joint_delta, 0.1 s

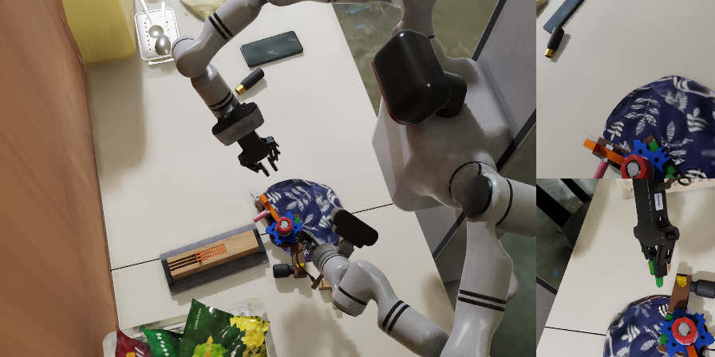R joints -89 -80 -8 -41 -11 -84 90, 305 -70 204, -40 40 -83, 91 24 -33, 16. L joints -26 -70 132 109 89 47 -85, 247 82 134, 5 -63 -78, -71 53 -47, 9. Camera 436 542 1385, -9 -44 -89, -98 21 0

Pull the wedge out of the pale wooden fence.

R500500500500500500500499 L532460475456429489655491
